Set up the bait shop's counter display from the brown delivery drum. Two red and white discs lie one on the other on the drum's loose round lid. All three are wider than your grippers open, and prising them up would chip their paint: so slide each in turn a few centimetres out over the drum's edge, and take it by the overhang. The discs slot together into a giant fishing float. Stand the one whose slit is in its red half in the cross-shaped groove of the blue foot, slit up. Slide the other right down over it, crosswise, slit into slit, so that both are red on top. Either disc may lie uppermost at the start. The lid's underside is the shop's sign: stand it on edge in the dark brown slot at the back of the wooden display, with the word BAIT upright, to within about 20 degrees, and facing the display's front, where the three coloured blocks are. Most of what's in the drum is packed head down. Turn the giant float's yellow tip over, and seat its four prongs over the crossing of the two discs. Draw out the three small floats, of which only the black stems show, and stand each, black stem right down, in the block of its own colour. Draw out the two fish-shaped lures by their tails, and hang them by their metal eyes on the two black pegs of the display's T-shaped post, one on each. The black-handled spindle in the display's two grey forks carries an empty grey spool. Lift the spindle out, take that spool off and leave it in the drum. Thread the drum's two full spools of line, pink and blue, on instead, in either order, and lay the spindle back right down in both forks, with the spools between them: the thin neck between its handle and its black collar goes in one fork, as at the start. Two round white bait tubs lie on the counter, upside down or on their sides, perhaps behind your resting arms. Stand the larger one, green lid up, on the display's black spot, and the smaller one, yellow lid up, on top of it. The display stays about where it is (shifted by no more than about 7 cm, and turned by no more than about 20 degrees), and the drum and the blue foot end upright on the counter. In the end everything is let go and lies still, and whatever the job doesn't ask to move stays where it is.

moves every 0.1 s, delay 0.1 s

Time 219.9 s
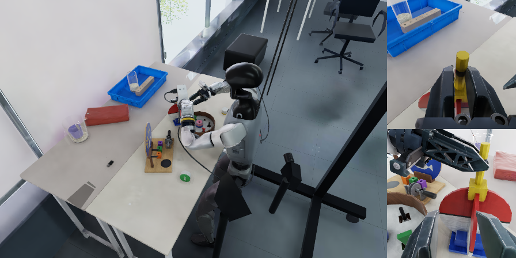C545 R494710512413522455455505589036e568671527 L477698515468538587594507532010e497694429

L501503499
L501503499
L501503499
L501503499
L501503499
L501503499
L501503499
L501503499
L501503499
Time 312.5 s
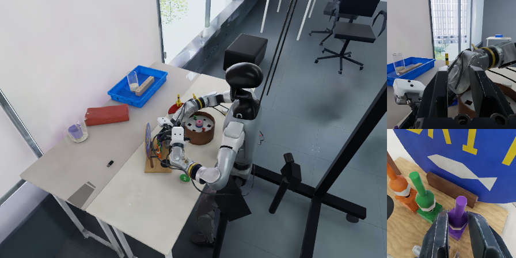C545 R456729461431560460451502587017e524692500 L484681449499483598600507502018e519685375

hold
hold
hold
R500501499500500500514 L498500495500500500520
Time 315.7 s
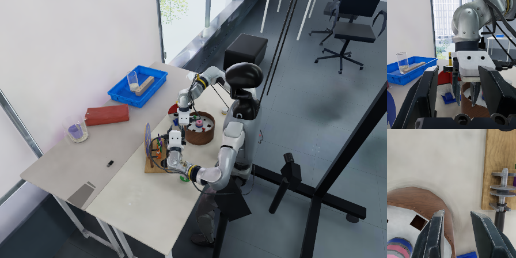C545 R488714469499598480400497492025e522658503 L481681443499483598600507503038e520683374

R514494508502478496500
R514494509502478497500
R514494509502478498500
R515495509501477498500
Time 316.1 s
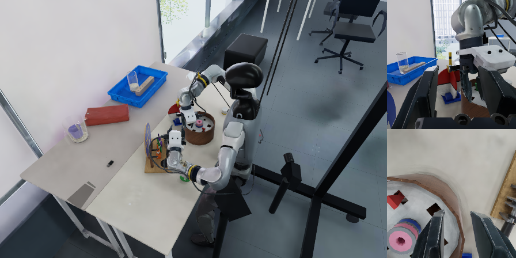C545 R493713470508598481405502468025e523657505 L481681443498483598600507503038e520683374

R516495509501477499500
R517496510500478500500
R519497510500478500500
R520498510500478501500
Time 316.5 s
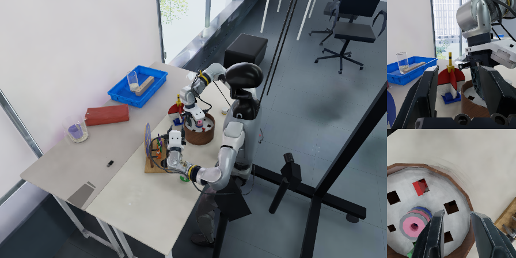C545 R499711472514598485418503443025e526657508 L481681443499483598600507503038e520683374

R519498509500480502500
R514499508500485502500e510492506
R511500507500489502500e509491504
R509501507500492502500
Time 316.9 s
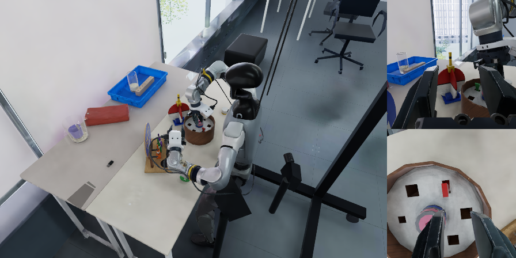C545 R505710474514598488433501426025e529655512 L481681443498483598600507503038e520683374

R509502506499494501500
R506501506500495502500
R505500506500496502500
R505500506500496502500
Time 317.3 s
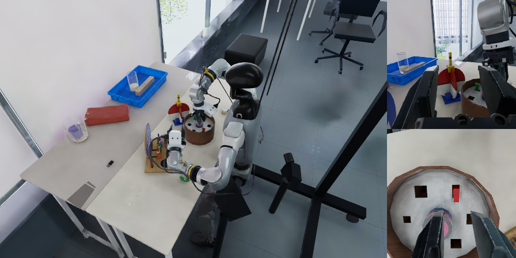C545 R508711475514598488439499421025e532654513 L481681443498483598600507503038e520683374

R505500505500496502500
R502501504e503494500
R499501503e502494498
R498501503
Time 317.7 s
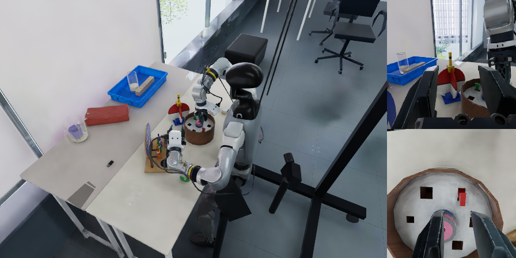C545 R509710475512599489443498418025e533653514 L481681443498483598600507503038e520683374

R499501502
R498500501
R498500501
R498500501
R498500501
R498500501
R498500501
R498499501
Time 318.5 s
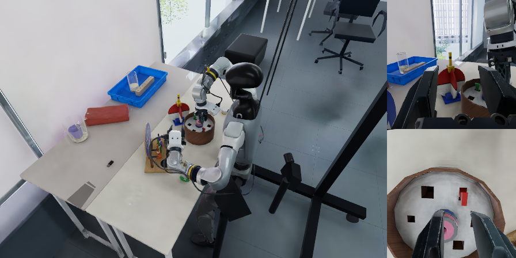C545 R509711476513599489442498418025e533652513 L481681443498483598600507503038e520683374

R498499501
hold
hold
hold
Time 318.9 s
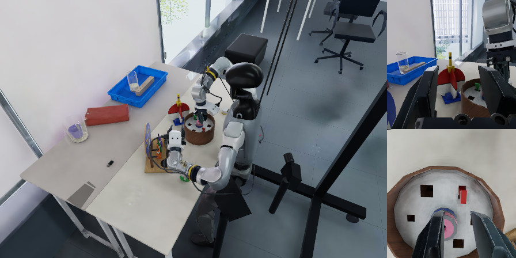C545 R509710476512599488442498419025e533652513 L481681443498483598600507503038e520683374

hold
R499504496499501501493
R498508492499502502493
R499513492499502502500
R500517495
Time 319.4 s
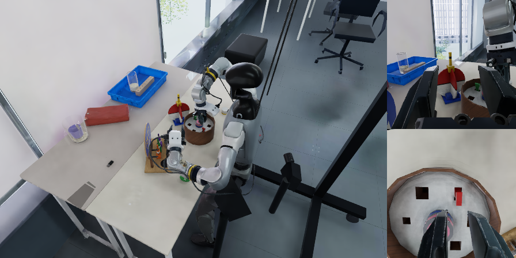C545 R508713473511599487440496420018e532653513 L481681443498483598600507503038e520683374

R501518498
R502517499
R502514500
R501509500
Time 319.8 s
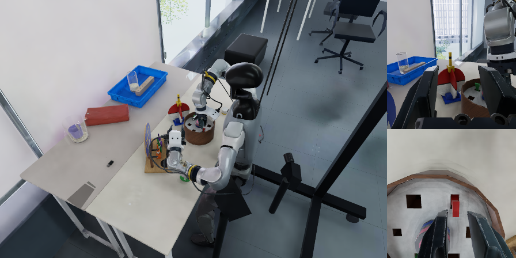C545 R509718473510599486440495420018e530655512 L481681443498483598600507503038e520683374

R501508500
R501509500
R502510500
R502510500
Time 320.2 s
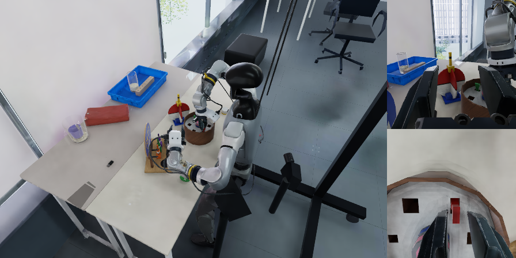C545 R509720472510599486440495420018e529656512 L481681443498483598600507503038e520683374

R502509500
R501506500
R501504501
R501502501
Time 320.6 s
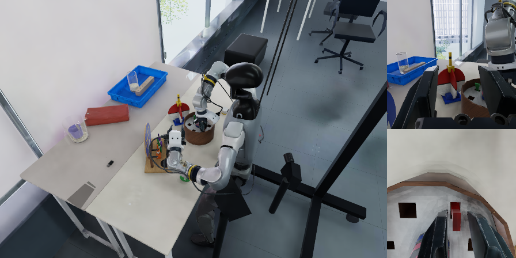C545 R509722472510599487440495420018e529657512 L481681443498483598600507503038e520683374

R501502501
hold
R501502501
R501502501
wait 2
R500500500500501500482
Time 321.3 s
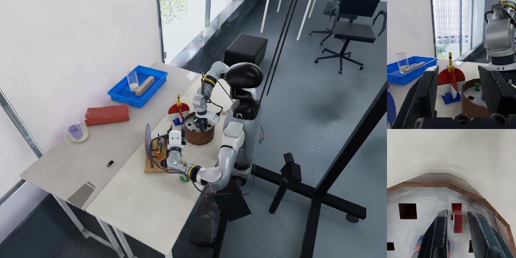C545 R510722472510599487440496420018e529657512 L481681443498483598600507503038e520683374

R500500500500501500482
R500500500500500500494
R499500500500500501494
R500500500500500500494
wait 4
R499489500
R499478500
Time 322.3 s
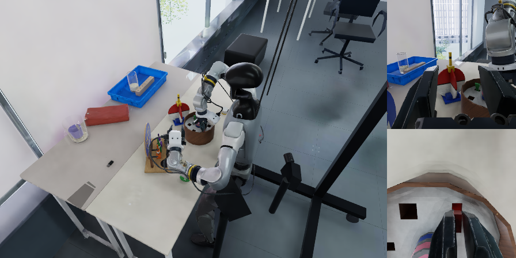C545 R510722473510599487440496420007e530656512 L481681443498483598600507503038e520683374

R499465498
R500459498
R500467498
R496467500495502502494
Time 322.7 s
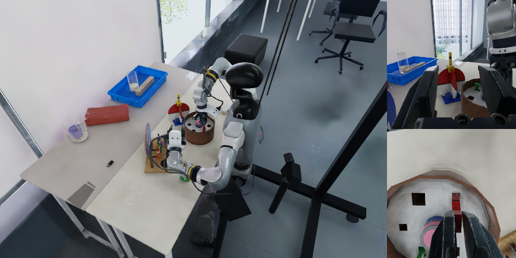C545 R509710473510599488440496420007e533652513 L481681443498483598600507503038e520683374

R493464501491503502494
R493472501492503502494
R490477501488504504494
R488479502483505505494
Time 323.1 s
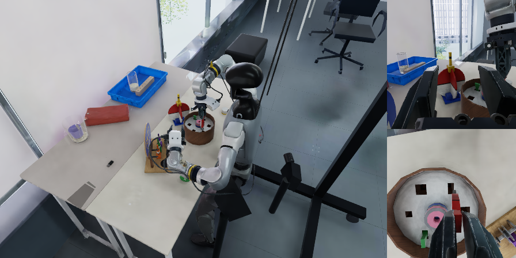C545 R507701474507597479437488423007e538650516 L481681443498483598600507503038e520683374

R485476504479507506494
R485477503478506506494
R487478503477506506494
R488480503476506506494
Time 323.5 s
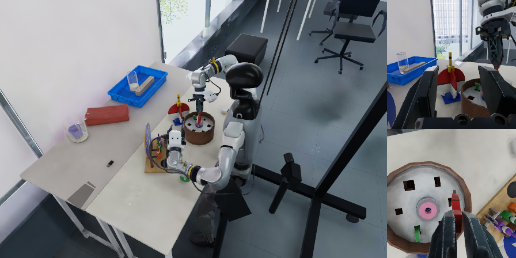C545 R503695477498590456431467436007e543653520 L481681443498483598600507503038e520683374

R489482502476506506494
R489483502476506507494
R490484502477506507494
R491484502476506506494
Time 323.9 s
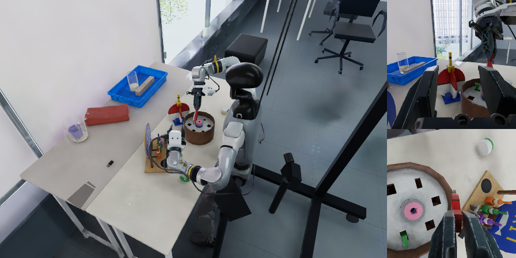C545 R499692479489575435428448453007e547657523 L481681443498483598600507503038e520683374

R492485502476506506494
R492486503476506506494
R493487504476507506494
R493488505476507506494
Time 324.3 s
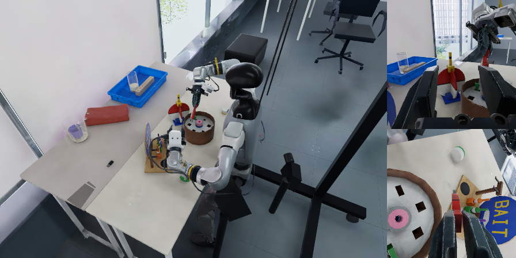C545 R497691481479552417427435478007e550663525 L481681443498483598600507503038e520683374

R493489506476508506494
R493489506477508507494
R494490506478509507494 L505507513498505496500
R494490506479509507494 L509513526496510492500
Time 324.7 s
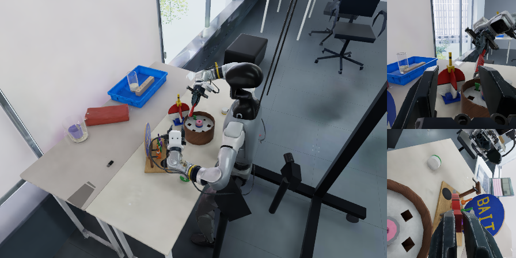C545 R496691483469531410429430500007e551667526 L481681444499482598600507502038e518684375

R495490505484507505494 L510516527495511491500
R495491505486507505494 L506520530495509489500
R495491505486507505494 L500520533496506488500
R495493506486508505494 L497521538497506487500
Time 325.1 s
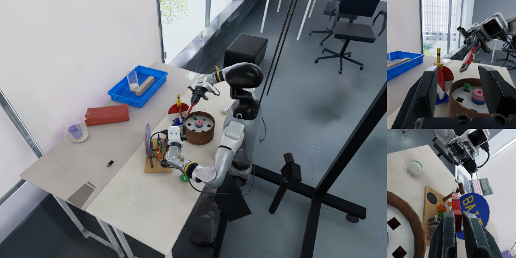C545 R494690486459514410432429520007e553671526 L483685455509484598599496490038e514689379

R495494507486509506494 L492521537498504485500
R495494509486510506494 L487520537500502484500
R496494508488509505494 L486517533500500485500
R494493510487511507494 L487513531502500483500
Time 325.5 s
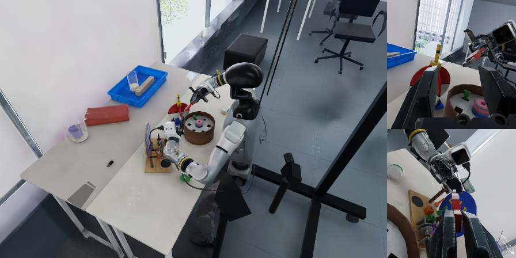C545 R493690488449499414438431538007e554675527 L479690467508482598597479488038e508697388

R493494513486514508494 L488510531505501482500
R491493515486516509494 L491504529508503480500
R491491516488517510494 L494502527508505480500
R489490517489518512494e510516499 L499499522508507481500
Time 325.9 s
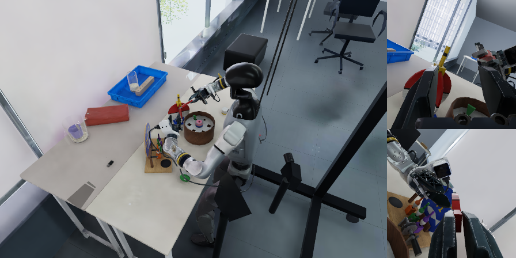C545 R490690494433480429455435561007e557680526 L474693478504471596588456483038e505703399

R489491518491519512494e510516498 L503497521509508481500
R491489512495513510494 L507495518509510481500
R495489506498506506494 L511492516509512482500
R499492501499501503494 L514490513508513484500
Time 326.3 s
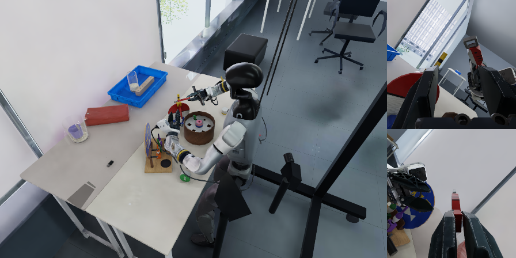C545 R488689498425471440469435570007e559683526 L475693482504462592576442472038e504705404

R500495500 L515490510507512487500
R500495501 L514490509506510489500e504507511
R500495501 L511492507504507494500e504507509
R500495501 L510492506504507495500
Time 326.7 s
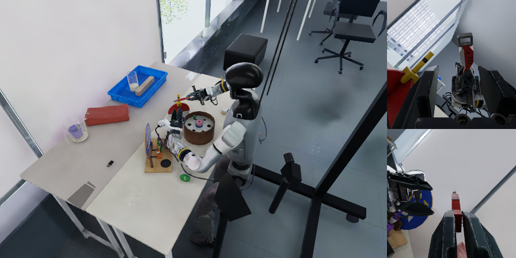C545 R488689498425471440470435570007e559683526 L478691485506454589563433461038e505707407

R500495501 L510493505503507496500
R500495500 L513493507504509493500
R500495500 L512491507505509492500
R500495500 L511492506504507494500
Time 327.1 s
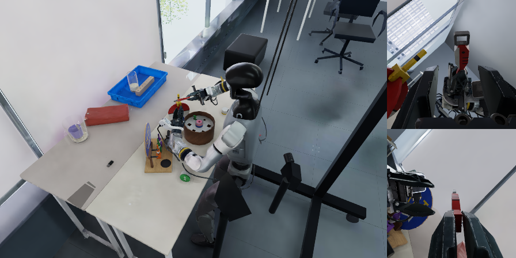C545 R488689498426471440469435570007e559683526 L480690485508451587556430456038e506708409

R500495501 L508494505503505498500e504504507
R500495501 L507494504502503500500e503504506
R500496501 L507496503501503501500
R500496501 L506497503
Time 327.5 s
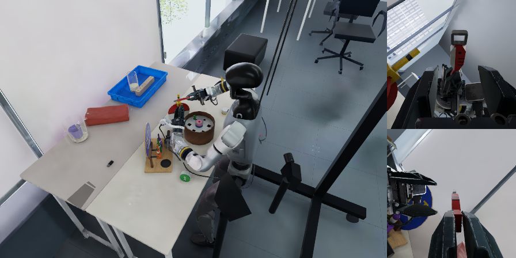C545 R488689498426471440470435570007e559683526 L480689486508449586553429453038e507709410

R500496501 L507496504501503502500
R500496501 L507496504501503502500
R500496501 L507496504501502502500
R500496501 L507496504
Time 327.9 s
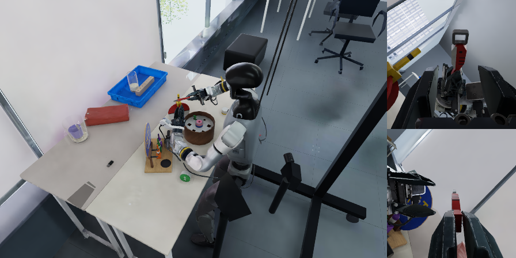C545 R488689498426470440470435570007e559683526 L480689486508449586553429453038e507709410

R500496501 L507496504
R500497501 L507495504501503501500
R500497501 L507495504501503501500
R500497501 L507495504501503501500
R500497501 L507495504501503501500
R500497501 L508495504501503501500
R500497501 L508495504501503502500
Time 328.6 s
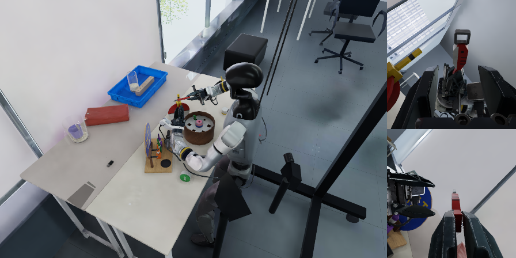C545 R488688498426470440470435570007e559683526 L480689486508450586553429454038e507709410

R500498500 L507495504502503502500
L507495504501503501500
L507496504501503501500
L507495504501503502500
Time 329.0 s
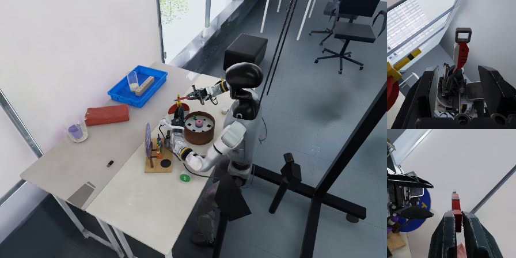C545 R488688498426469440470435570007e559683526 L480689486508450586553429454038e507709410

L507495504501503502500
L507495504501503502500
L507495504501503502500
L507495504501503502500
L507495504501503502500
L507495504501503501500
L507495504501503501500
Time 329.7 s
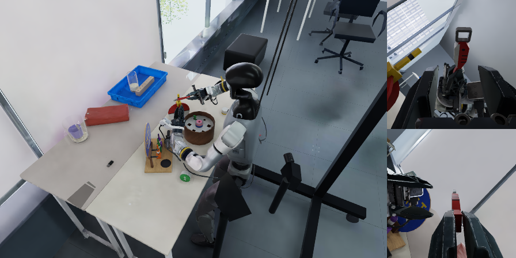C545 R488688498426469441470435570007e559683526 L480689486508449586553429453038e507709410

L507496504
L506496504
L507492507502504503500
L509489510502507504500
L509488514501506504500
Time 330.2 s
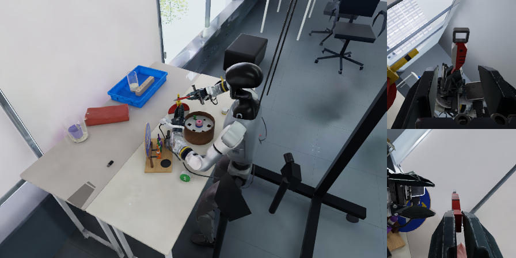C545 R488688498426469441470435570007e559683526 L481687487512448585553431450038e506708411

L508490516500504502500
L508489518
L508489518
L507488518e501501516
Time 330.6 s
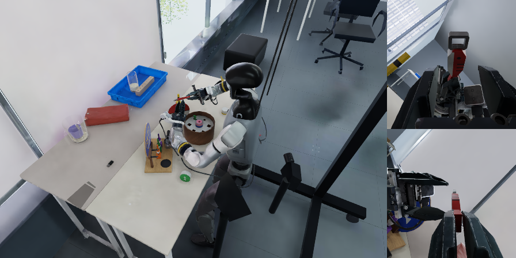C545 R488688498426469440470435570007e559683526 L482684492514449585553432450038e505707416

L507487518e501501517
L505491512
L504495506
L504497503
